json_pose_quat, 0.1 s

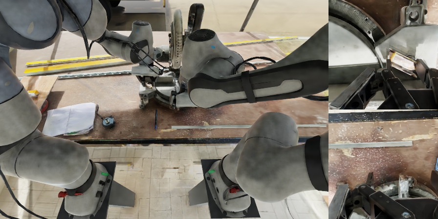R 266 -132 186, 7 -1 -100, 1 100 0, 88. L 503 57 111, 1 0 -100, 7 100 1, 43. Camera -124 -26 705, 59 -1 -81, -2 -100 -1
{"right": {"position": [0.266, -0.132, 0.186], "rotation": [0.033, 0.007, 0.999, -0.003], "gripper": 0.088}, "left": {"position": [0.503, 0.057, 0.111], "rotation": [0.003, 0.035, 0.999, 0.002], "gripper": 0.043}}

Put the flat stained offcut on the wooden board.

{"right": {"rotation": [0.032, 0.007, 0.999, -0.002]}, "left": {"position": [0.495, 0.077, 0.148], "rotation": [0.002, 0.034, 0.999, -0.001], "gripper": 0.003}}
